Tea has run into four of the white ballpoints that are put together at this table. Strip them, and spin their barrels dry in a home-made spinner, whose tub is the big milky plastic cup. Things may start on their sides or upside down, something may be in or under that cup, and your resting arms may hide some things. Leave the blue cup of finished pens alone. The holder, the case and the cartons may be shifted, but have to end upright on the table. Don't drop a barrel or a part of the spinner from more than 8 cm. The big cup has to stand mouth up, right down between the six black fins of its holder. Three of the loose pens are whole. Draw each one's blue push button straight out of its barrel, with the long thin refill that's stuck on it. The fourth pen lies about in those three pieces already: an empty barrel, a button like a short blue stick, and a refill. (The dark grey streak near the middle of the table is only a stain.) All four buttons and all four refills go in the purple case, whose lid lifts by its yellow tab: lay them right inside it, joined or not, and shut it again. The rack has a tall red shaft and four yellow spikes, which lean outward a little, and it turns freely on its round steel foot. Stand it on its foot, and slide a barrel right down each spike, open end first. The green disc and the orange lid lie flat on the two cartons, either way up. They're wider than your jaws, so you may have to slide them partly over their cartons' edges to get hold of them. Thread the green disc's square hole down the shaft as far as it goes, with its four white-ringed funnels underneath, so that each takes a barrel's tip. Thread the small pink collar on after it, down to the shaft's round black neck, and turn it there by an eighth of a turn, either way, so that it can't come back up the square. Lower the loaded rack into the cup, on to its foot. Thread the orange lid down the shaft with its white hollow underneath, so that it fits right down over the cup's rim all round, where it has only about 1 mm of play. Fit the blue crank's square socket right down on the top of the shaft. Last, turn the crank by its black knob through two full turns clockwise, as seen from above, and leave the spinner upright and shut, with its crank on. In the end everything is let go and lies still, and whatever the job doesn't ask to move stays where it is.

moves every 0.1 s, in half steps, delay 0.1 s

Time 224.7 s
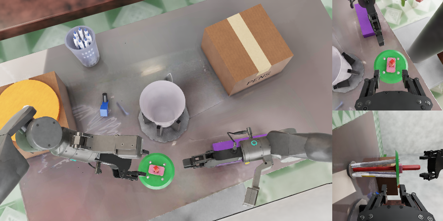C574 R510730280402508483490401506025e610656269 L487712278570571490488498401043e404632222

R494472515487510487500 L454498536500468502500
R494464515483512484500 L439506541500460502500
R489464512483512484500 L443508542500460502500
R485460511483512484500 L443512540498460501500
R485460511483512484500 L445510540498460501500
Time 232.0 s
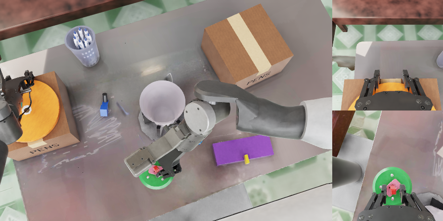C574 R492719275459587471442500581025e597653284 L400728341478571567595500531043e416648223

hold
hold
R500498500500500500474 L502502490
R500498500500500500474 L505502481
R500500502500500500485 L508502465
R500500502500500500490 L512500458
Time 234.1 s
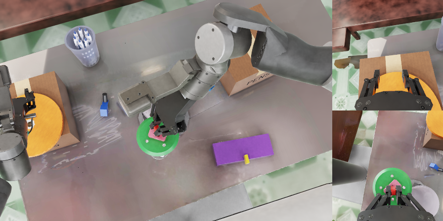C574 R493680291457584468450507586010e599635299 L405718324470564571595518524043e409643205

R506456553502510500490 L509496463504506528500
R503460548502508500490 L516502469501506521500
R503474556504510501490e508456518 L514502466504508519500
R507484567506512499490e512454517 L511498462504508526500
R510492568509510498490 L513506462501506521500
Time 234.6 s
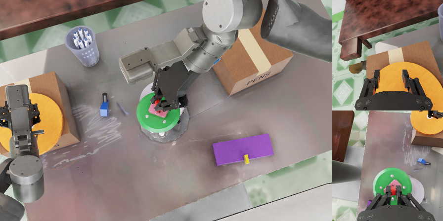C574 R494673303454585473457505590010e600627303 L407716317462553576591537520043e409642200

R508496562506510499490 L515502464501506521500
R508500568506512499490 L512496460504508526500
R507500563508510502490 L515502462503508521500
R504496534504506501490e507476506 L515502456503508523500
R501494513e504474507 L516496450503510530500
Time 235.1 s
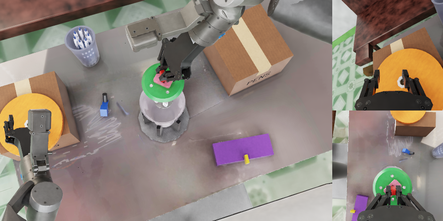C574 R496673317453586482465500593010e602623305 L410715308457542580582555515043e409641195

R501496504 L520500441502510533500
R501498504 L521498439502510533500e511504472
R501496502 L521502439502512533500e513506470
R500496502 L519504437502510533500
R500496502 L519510439500510535500
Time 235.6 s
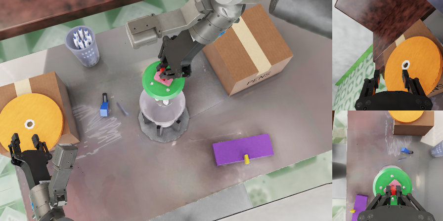C574 R496673318453587482465500594010e602620305 L415713294455524586563577511043e411641190

R500496502e503484503 L520514441500512533500
R500496502e503482505 L516522448500512533500
R501496504 L514532452498512534500e530524476
R499496504 L508542465496512536500e538534478
R499496504 L501552469494508534500
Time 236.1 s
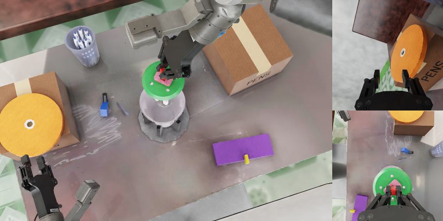C574 R496673318453587482465500594010e602618306 L420716282461510592536593506043e415645186

R499496504 L497534485497504520500
R500496502 L499530498498504518500
R500496502 L497528505499506522500
R500496502 L497530503497506522500e533528498
R500496502 L496522507498506518500e532524495
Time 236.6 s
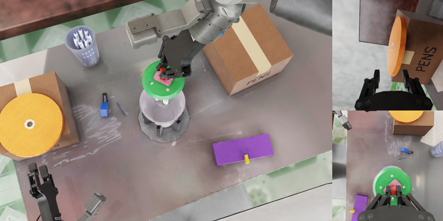C574 R496673318453587482465500594010e602618306 L420725280466504594516599501043e421651187

L488518505499502514500
Re503488503 L489512510499502512500
Re503488503 L493506513500502508500
L497506512500502508500
L497508512500502508500e521516499
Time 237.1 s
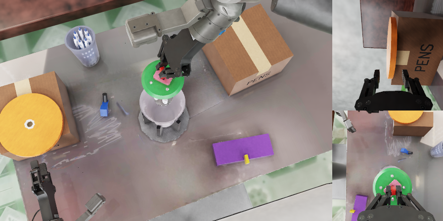C574 R496672318453586482465500594010e603617306 L418728282469502595505600500043e426655187

L497508512500502508500e523516497
L491508504501498506500
L496504501
hold
hold
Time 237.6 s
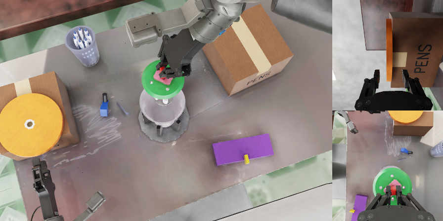C574 R496672319453586483465500594010e603617306 L418730284470500595500600500043e429657188

hold
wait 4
R500530500 L495500513500500500482
R500560500 L490498524500500500482
R503566497 L492498527500500500488
R501564494 L492498527
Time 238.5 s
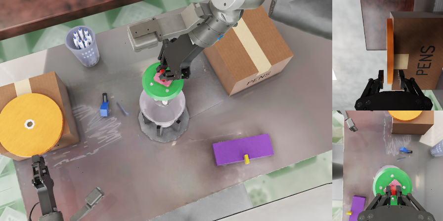C574 R496679319453586483465499594010e603619305 L417729287469500595499600500027e429658189

R499570496 L491500529
R501566494 L492500525e511508505
R501564494 L497500514e513508497
R499564498 L496502499
R501564494 L499504496
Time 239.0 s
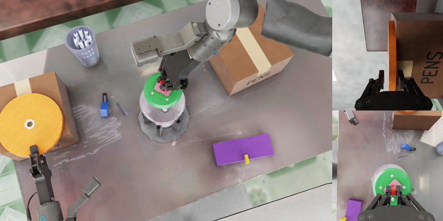C574 R496692319452586483465499594010e602625304 L415729292470499595499600500026e430659191

R501538494 L502504499
R501528496 L502504499
R497528497
R499532496
R499528496e494520492
